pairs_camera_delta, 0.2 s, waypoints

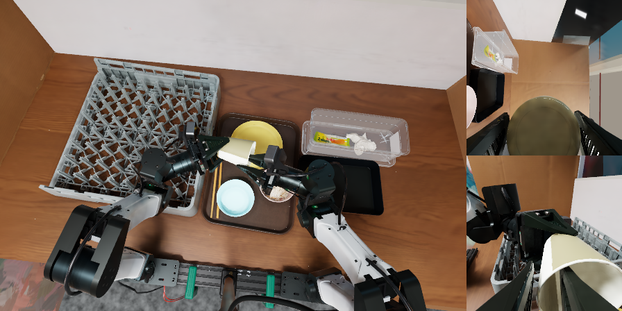R 26 17 686, -93 -33 14, 36 -86 35, 25. L -22 -23 721, 93 -36 11, -5 -41 -91, 61. Camera 899, 2 -37 -93

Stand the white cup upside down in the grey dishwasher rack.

R: position x=+24 y=+14 z=+3 rotation rx=-0.8 ry=+0.6 rz=+0.0 grip=+1 | L: position x=-31 y=-11 z=+3 rotation rx=-0.2 ry=+0.3 rz=-0.2 grip=-6
